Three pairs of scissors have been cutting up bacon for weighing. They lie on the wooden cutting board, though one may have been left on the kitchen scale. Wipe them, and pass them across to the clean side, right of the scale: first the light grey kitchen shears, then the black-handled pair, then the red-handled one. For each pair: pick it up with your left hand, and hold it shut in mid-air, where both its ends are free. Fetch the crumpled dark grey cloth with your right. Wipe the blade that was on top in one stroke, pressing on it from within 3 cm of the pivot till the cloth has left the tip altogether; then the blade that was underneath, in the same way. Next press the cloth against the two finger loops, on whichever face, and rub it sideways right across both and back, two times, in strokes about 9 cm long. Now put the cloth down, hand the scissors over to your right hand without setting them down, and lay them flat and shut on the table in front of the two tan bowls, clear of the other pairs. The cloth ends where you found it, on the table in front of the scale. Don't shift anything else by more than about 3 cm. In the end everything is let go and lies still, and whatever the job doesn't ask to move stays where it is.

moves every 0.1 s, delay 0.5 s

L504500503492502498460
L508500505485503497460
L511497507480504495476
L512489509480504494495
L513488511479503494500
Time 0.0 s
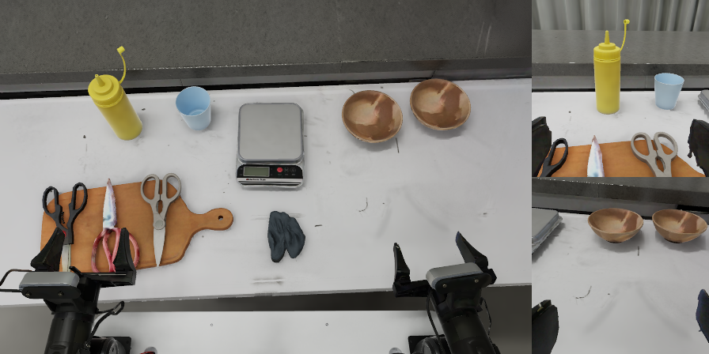C567 R566682299487533594599497515100 L426669302501509600600500499099

L513490513479503494500
L514493514478502494500
L515495515478501494500
L515496515478500495500
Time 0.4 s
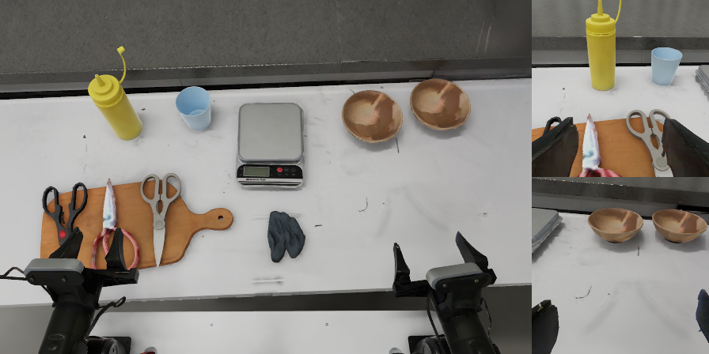C567 R566682299487533594599497515100 L427673303504528596600499497060

L513498516477499498500
L512501516477499499500
L513503516477499500500
L513505515477498501500
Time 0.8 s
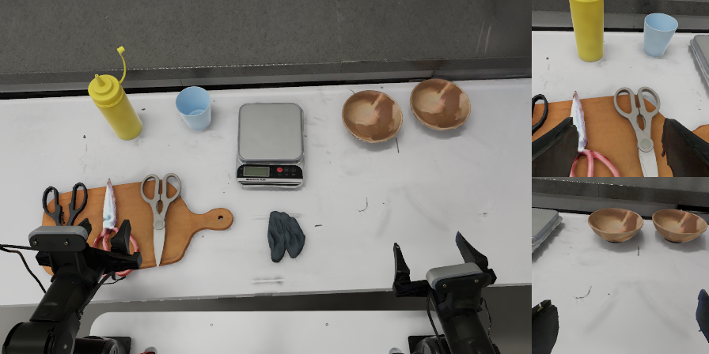C567 R566682299487533594599497515100 L431673306508552585600493495060

L514507514477498501500
L512509512478497503500
L510508510480497503500
L508506507483497503500
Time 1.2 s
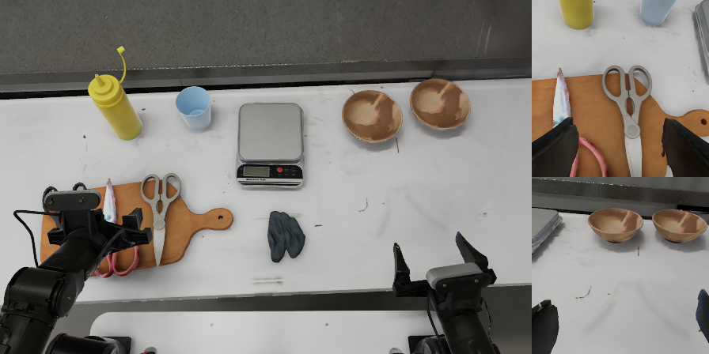C567 R566682299487533594599497515100 L435674311509571570599490497060

L506503504487498503500
L505501500489498503500
L503500498491498503500
L502499498491498503500
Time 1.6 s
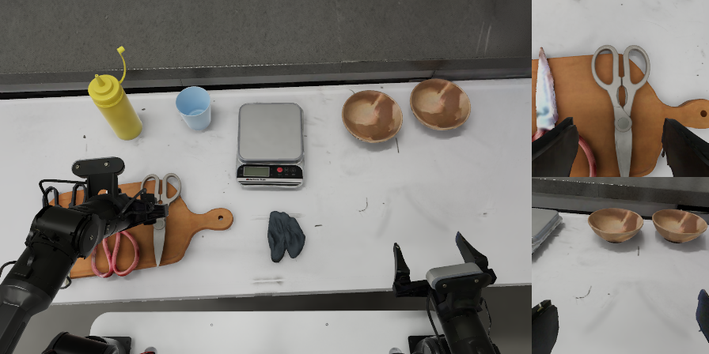C567 R566682299487533594599497515100 L440680317507589546600492501060

L502498498492498503500
L502498497491498503500
L501497496493498503500
L499494494495499502500
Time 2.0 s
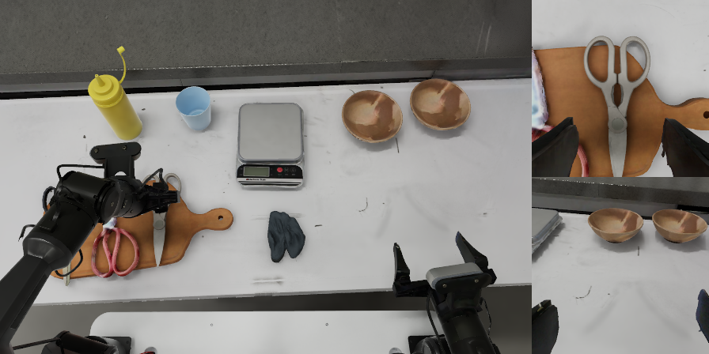C567 R566682299487533594599497515100 L442684320503594533600495504060

L498492493497499502500
L497490492497499501500
L497490492497499501500
L497490492497499501500
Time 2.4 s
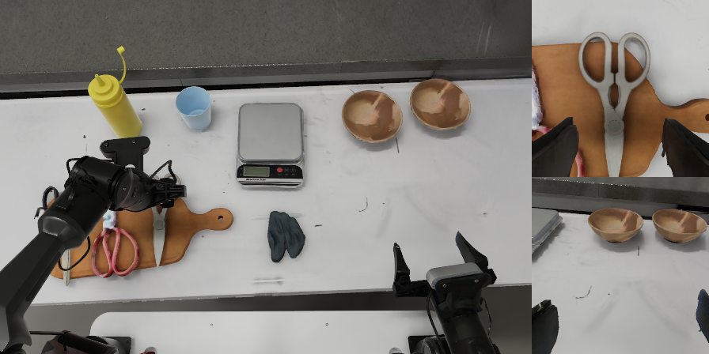C567 R566682299487533594599497515100 L444686322501596526600498505060

L498492493
L498494495
L499496497
L500497498
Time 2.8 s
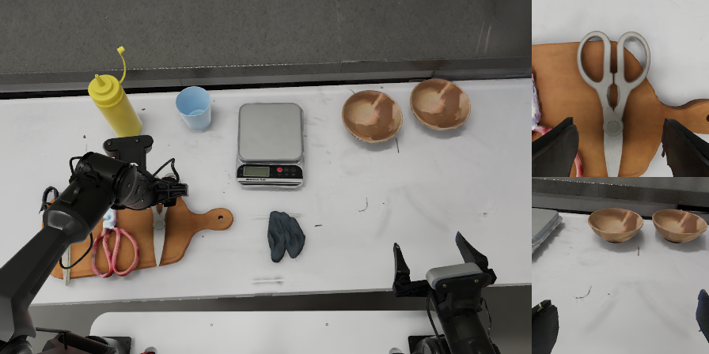C567 R566682299487533594599497515100 L444687322500597525600499505060

hold
hold
hold
hold
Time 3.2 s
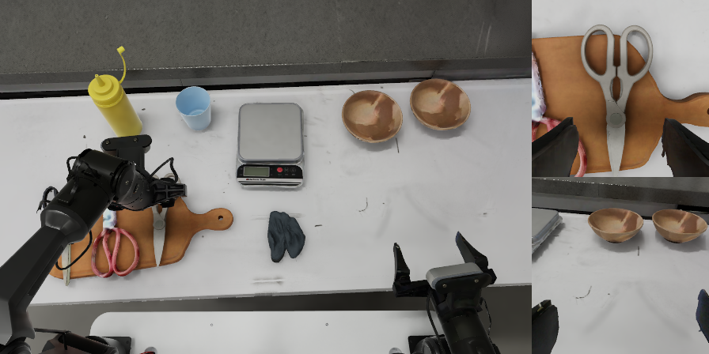C567 R566682299487533594599497515100 L444685320499598522600500506060

L499511498493500501500
L499522496485500501500
L499532493479500500500
L498537491476500499500
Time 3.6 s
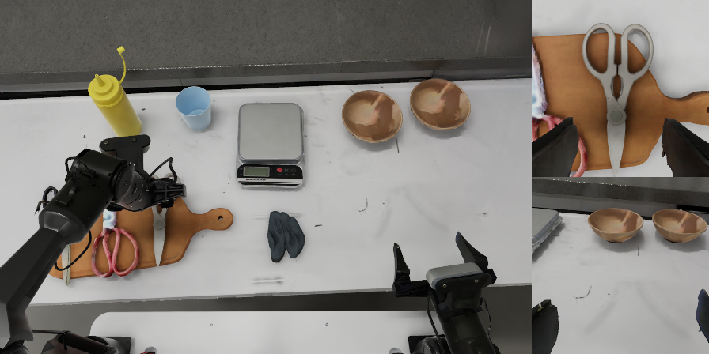C567 R566682299487533594599497515100 L444684320499598522600500506060

L498536490477500499500
L499532489480500498500
L499527489484500498500
L500521489487500498500
L500516490489499498500
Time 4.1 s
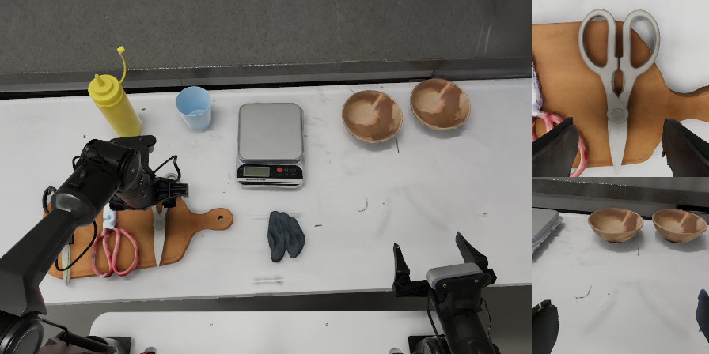C567 R566682299487533594599497515100 L443690320498600509600501506060

L500513490491499499500
L499512490492499499500
L499511490493499499500
L499510491494499499500
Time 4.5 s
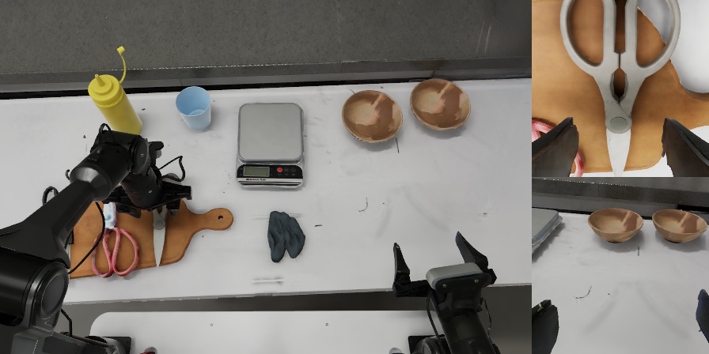C567 R566682299487533594599497515100 L443700319499600491600502505060

L500511491494499498500
L500510492495499498500
L500507492495499499500
L500505491495499499500
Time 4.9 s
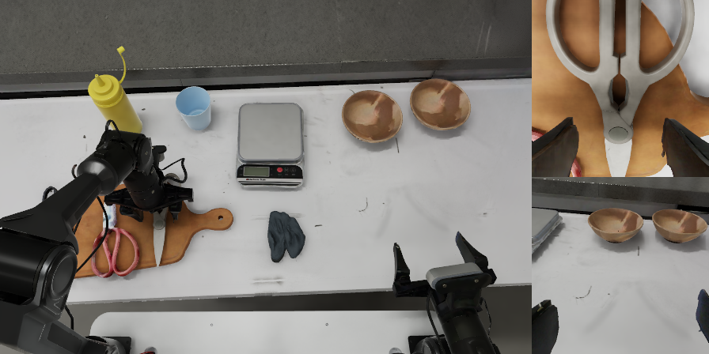C567 R566682299487533594599497515100 L443704318499599486600502505060

L499504491496499499500
L500503491496499499500
L500502491496499499500
L499502492496499499500
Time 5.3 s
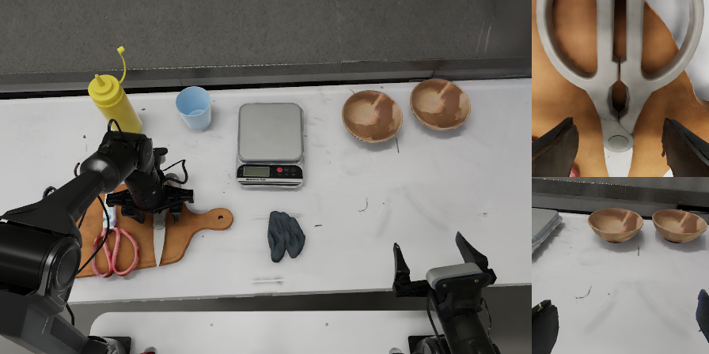C567 R566682299487533594599497515100 L443707318500599483600501505060

L499502492497500500500
L499502493
L499501495
L500500497
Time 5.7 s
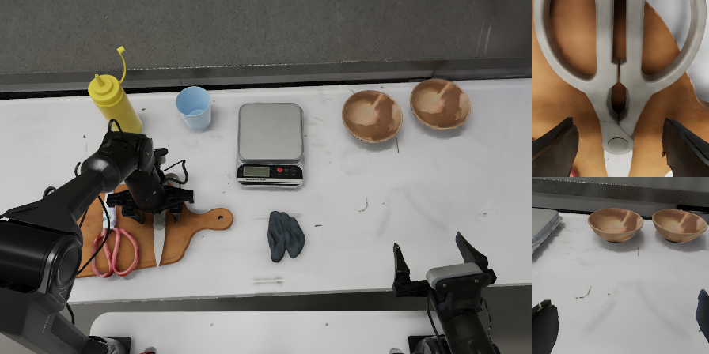C567 R566682299487533594599497515100 L443707318500599483600501505060

L500499498
hold
hold
hold
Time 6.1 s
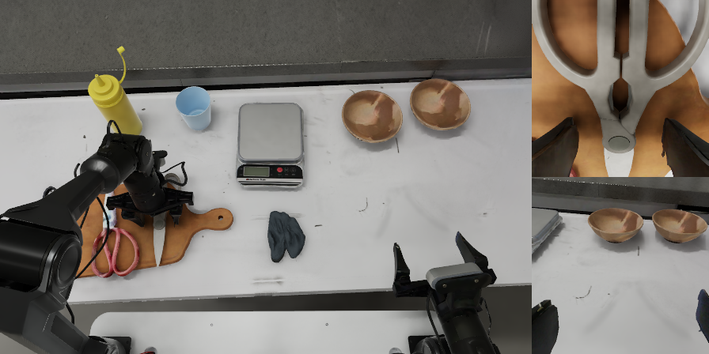C567 R566682299487533594599497515100 L443708317501598481600500506060

hold
L501500500500500500460
L501500500500500500460
R488491503497493501500 L500499500500500500460
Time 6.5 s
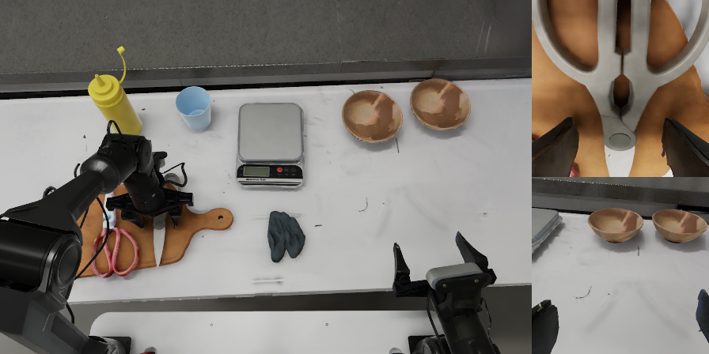C567 R566682299487533594599497515100 L443708316501598480600501506060

R476483505493487501500 L500499500500500500474
R477478506495488501500 L500500500500500500475
R473471510497487501500 L500500500500500500475
R467472513496485501500
R470474513497486501500
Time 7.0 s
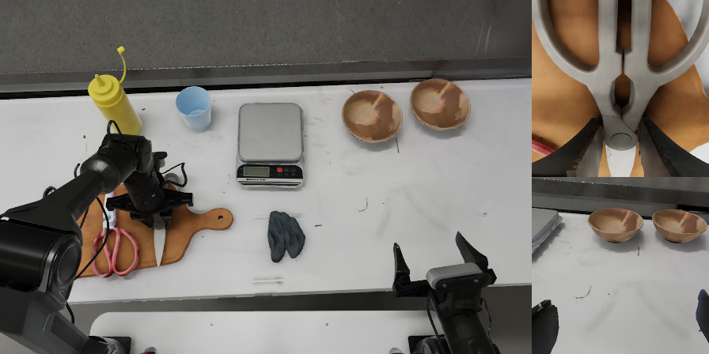C567 R566682299487533594599497515100 L443708316501598480600501506026

R466478514497486501500 L500490501502501499490
R463483514496486500500 L500481502504503499490
R463485514497486500500 L500477502505504499490
R461489513498487500500 L499477505508506499490
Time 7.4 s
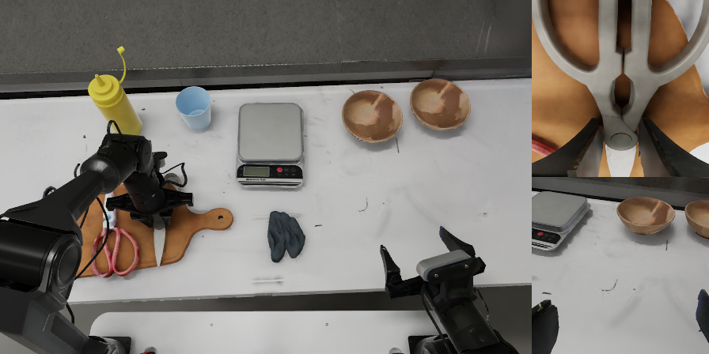C567 R558680299473543586595500530100 L443708316501598480600501506025

R459494512498487500500 L499478507511509500490
R456497512497487500500 L498479509513511500490
R468493510499491501500 L498485507510508500490
R470497508500492500500 L498489508510508500490
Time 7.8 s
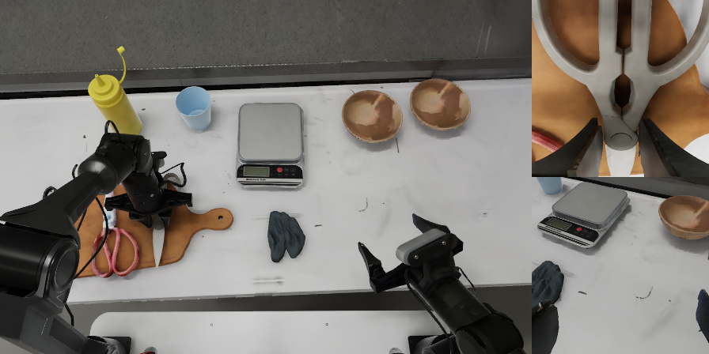C567 R548678301461550577590503544100 L443706316501598480600500505025

R467504506499491500500 L499489509511509500490
R461507506499490499500 L499488511513510500490
R468502506500492500500 L500490513512508500490
R470505504501493500500 L500494513510519499490
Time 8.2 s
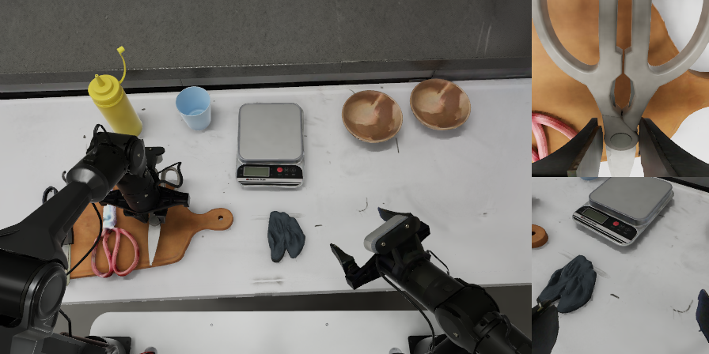C567 R536680303450557565581505558100 L443699316501599487600499498025

R470510502501493499500 L500496512508531499490
R467515500501492498500 L500497511507540499490
R474508501502494499500 L500497512506532500490
R482497504503496501500 L501497512506541500490
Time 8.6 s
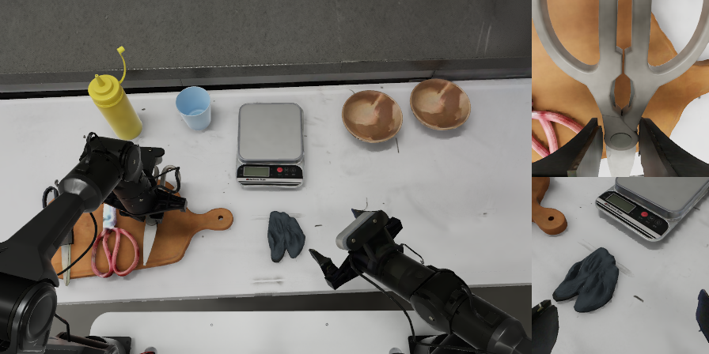C567 R526687303445563555574506567100 L442696315500600494599499488025

R489489506504498502500 L501497512506553500490
R491486506503499503500 L501497513506565499490
R492486506503499502500 L502497512506569499490
R493487506503499503500 L502497512506570499490
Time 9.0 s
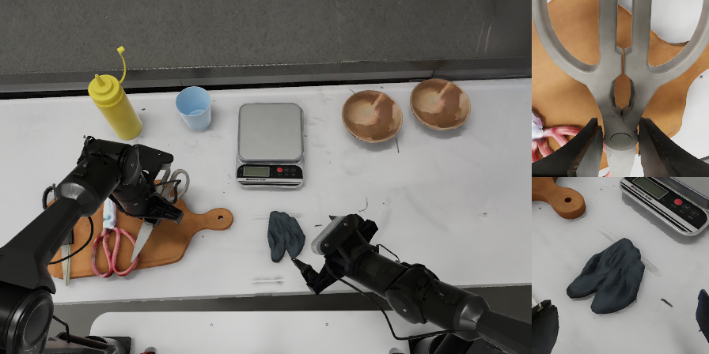C567 R518695302444568548569505572100 L442695315501600496591498458025

R494488505503499502500 L502497512506570499490
R495490503 L502497512506570499490
R497493502 L502497512506570499490
R499495500 L500499512508554503490
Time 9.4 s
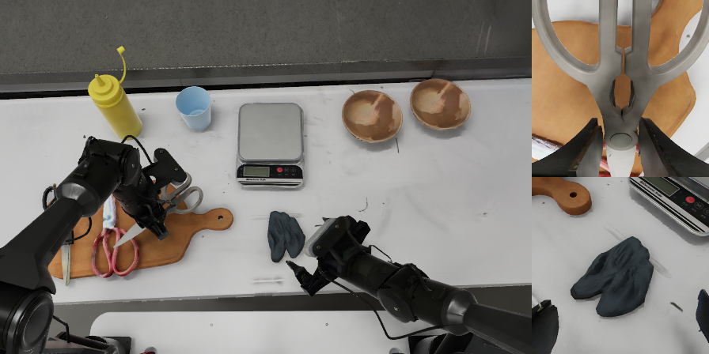C567 R516696302444568547567504574100 L442695315501600496553496415025

R500498499 L498501512510538506490
R500499499 L498502513512526507490
L498503514512522507490
L500505515513522507490
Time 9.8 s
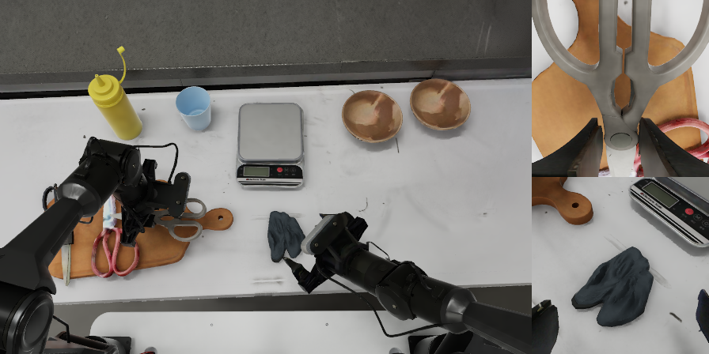C567 R515694303443566548567504574100 L442695316501600495477496403025

L501507516513522507490
L502511515511519505490
L503513515509514503490
L504512514508510501490
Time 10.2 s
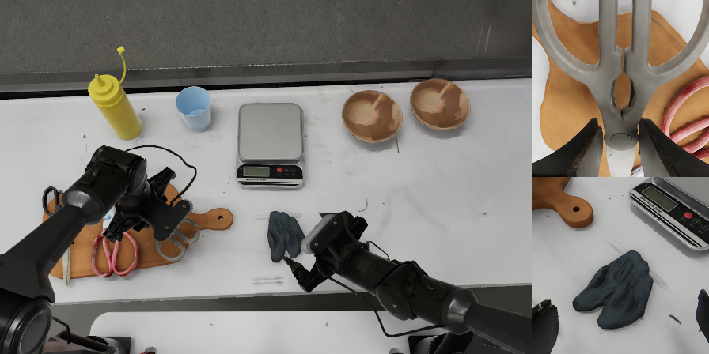C567 R515693303442566549567504574100 L441696316494600501437497422025

L504512514507508501490
L504510513506506501490
L504509512505505500490
L504509511505503499490
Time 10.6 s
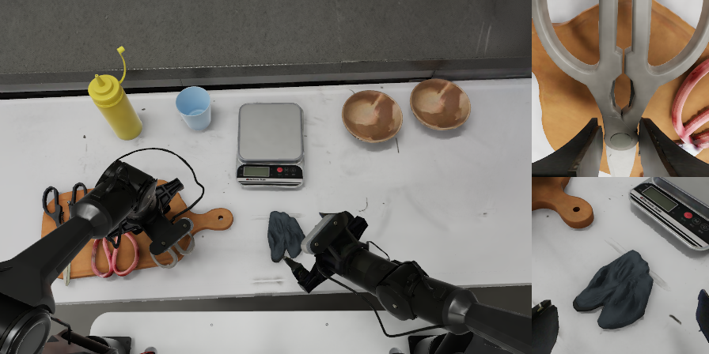C567 R515693303442566549567504574100 L441700317489599510423497437025

L504509511504502499490
L504509511504502499490
L504507511504502499490
L504504510504502499490
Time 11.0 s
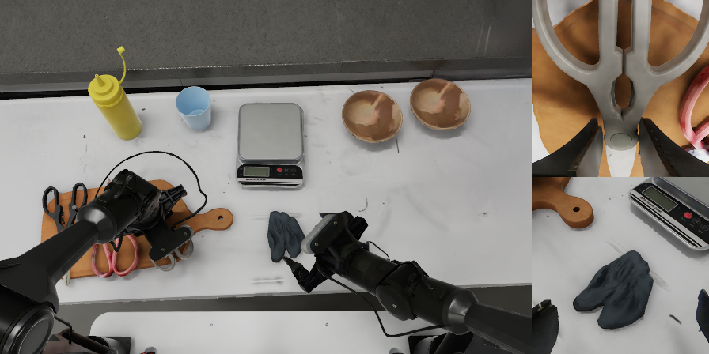C567 R515693303442566549567504574100 L441704317487598513419497442025

L504502510504502499490
L504501510504502499490
L504501510504502499490
L504501510504502499490
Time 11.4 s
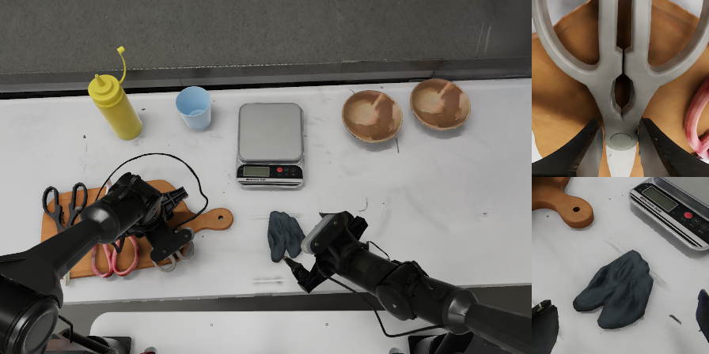C567 R515693303442566549567504574100 L441707317487598514418497443025

L503500509503501499490
L502500506
L502499504
L502499503
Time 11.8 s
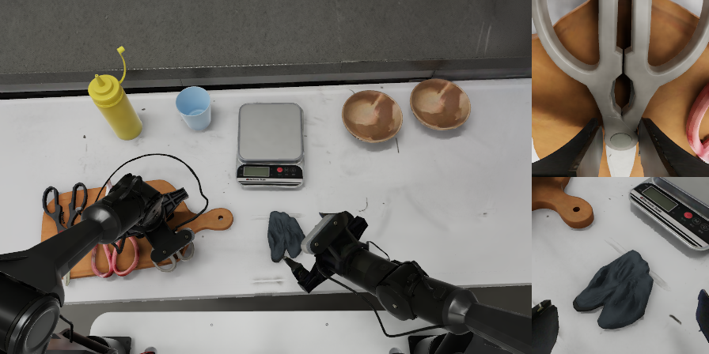C567 R515693303442566549567504574100 L441707317487598514418497443025

L501499503
L501499502
hold
hold
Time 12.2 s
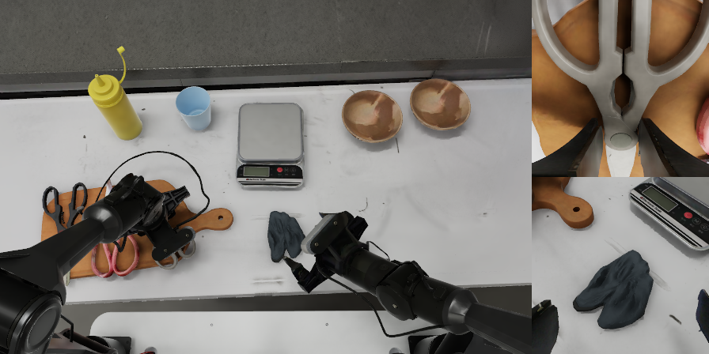C567 R515693303442566549567504574100 L441708319488598516417499444025

hold
R491503495492501501500 L500500501500500500535
R482507490484502501500 L500500500500500500535
R479511488478505500500 L500500500500500500527
R481514487475507497500 L500500499500500500507
R486515489476510494500 L500491499
R490516490477513492500 L500482499
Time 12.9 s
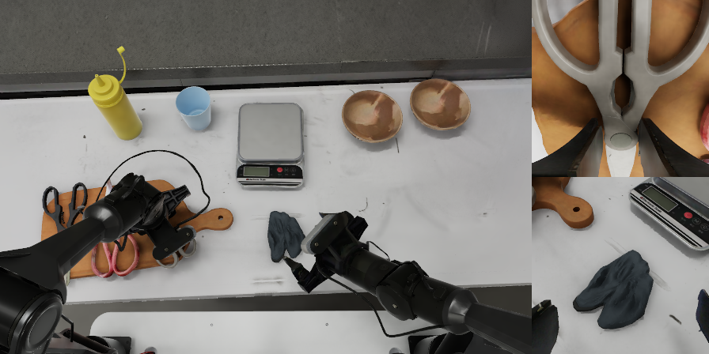C567 R514693303442566548567504574100 L441708319488598517417500444029

R496515495482515490500 L501468497503498502500
R500514499485516488500 L501460491504495504500
R503511500489513491500 L501466490504494503500
R505510503492514490500 L500471489508490505500
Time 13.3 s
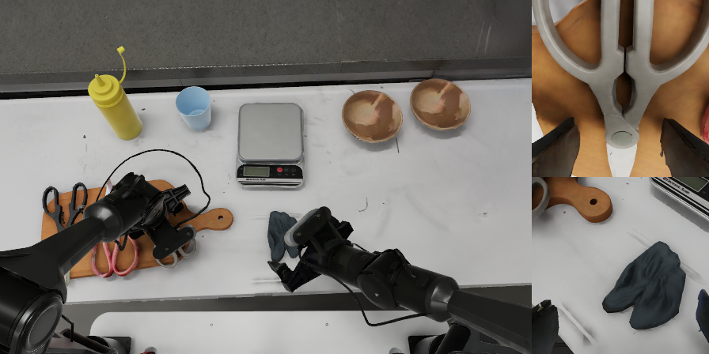C567 R507695300444575536570520568100 L442707320488598517417500444058

R507510505493517488500 L500474489512488506500
R509509510495521487500 L500475490516486505500
R511508513497522486500 L499477491517486504500
R513507516500523486500 L495486493517468494500
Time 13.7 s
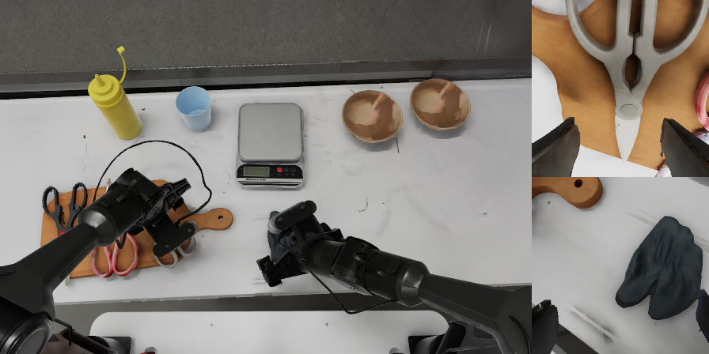C567 R504698299456585528582525552100 L443698320487597521419501442058

R514506518502524487500 L493494495516452484500
R515509520505524488500 L491498497516442478500
R516511520507522489500 L491500497515444478500
R516510517507517490500 L492500497511456483500
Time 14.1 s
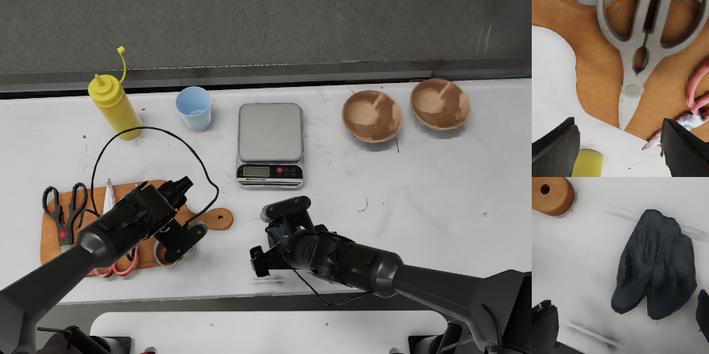C567 R503700301469591529592520533100 L446689318481592533426508434058

R516509511505510492500 L492500497509466488500
R516508507504506493500 L492500497507474491500
R515507505503503493500 L492500497505478493500
R516507504503503493500 L492500498505481494500
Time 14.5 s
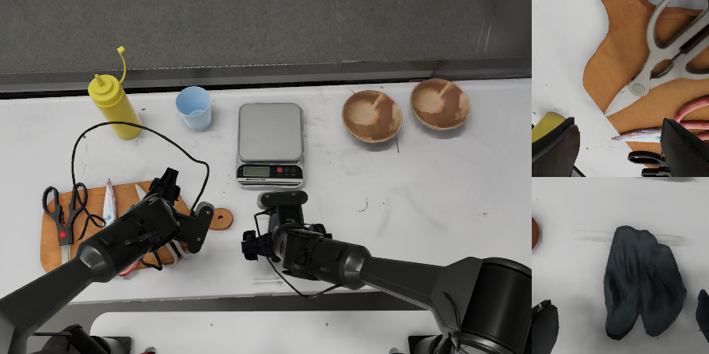C567 R503703307485592536599512509100 L446687317479589539471533410058

R516508504503502493500 L493499498504482495500
R516509504503502493500 L493500498504482495500
R517508503503502493500 L493500498504483495500
R517505503502501493500 L493500498509467488500
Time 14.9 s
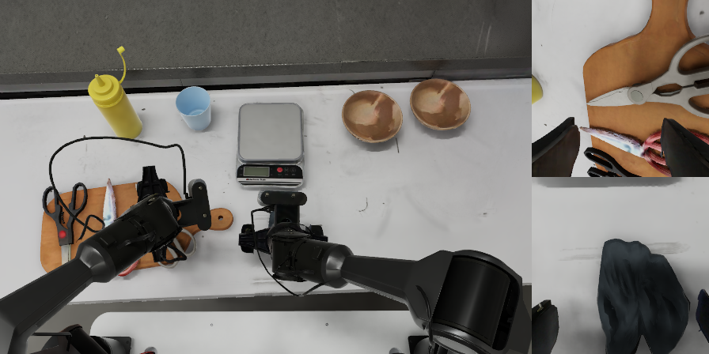C567 R503707310491591540599510499100 L446687317478589540513543411058

R517501503502501493500 L493499498513451480500
R516499503502501493500 L493499498516440475500
R517499503502501493500 L493500498517436473500
R517499503502501493500 L493500498518435472500
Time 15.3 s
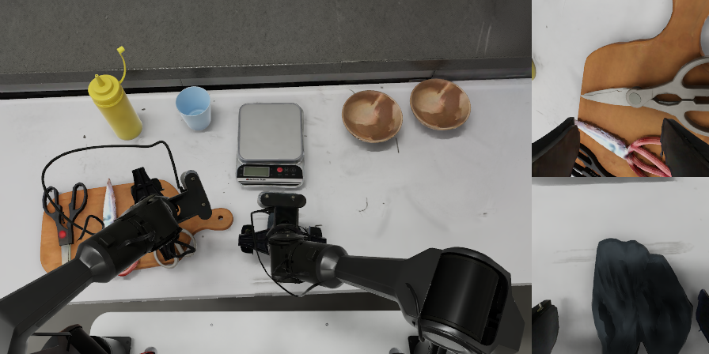C567 R503710310492591541600510497100 L446687317478589540534546418058

R516499503502501493500 L493500499518435472500
R514499502502501494500 L493500499518435472500
R512499502502501495500 L493500499518436473500
R508499502501501497500 L492500499512457483500
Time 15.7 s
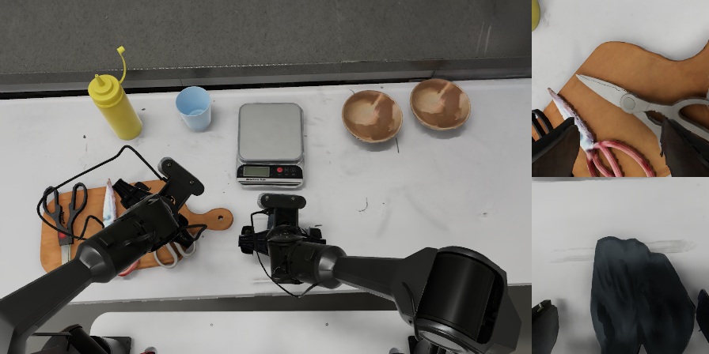C567 R503711310492591541599510497100 L446687317477588541579541455058

R504498501 L492500500506478493500
R502498500 L493499500502494500500
R501499500 L493499500
L493499500
